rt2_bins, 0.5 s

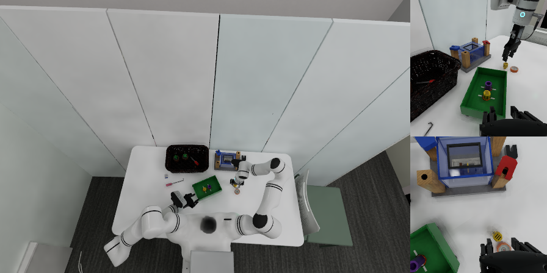R 315 -188 71, 12 -1 -99, -10 -100 0, 37. L 202 77 112, 52 -60 -61, -76 -66 0, 29. Camera -141 22 1462, 50 1 -86, 3 -100 1

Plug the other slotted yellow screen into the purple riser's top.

0 129 127 117 128 128 128 100 128 128 128 128 128 128 138
